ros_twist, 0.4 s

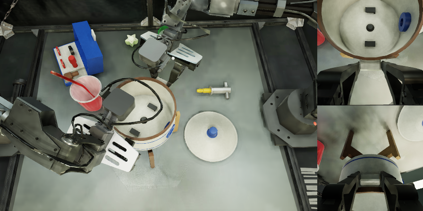R 31 -31 218, -38 26 -89, -56 -83 0, 34. L -129 73 214, 40 -26 -88, -54 -84 1, 34. Camera -317 -14 778, 44 -1 -90, -3 -100 0

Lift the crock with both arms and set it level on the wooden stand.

right_twist: {linear: {x: 0.000, y: 0.001, z: -0.027}, angular: {x: 0.00, y: 0.00, z: 0.00}}
right_gripper: {position: 0.020}
left_twist: {linear: {x: 0.000, y: -0.001, z: -0.028}, angular: {x: 0.00, y: 0.00, z: 0.00}}
left_gripper: {position: 0.020}
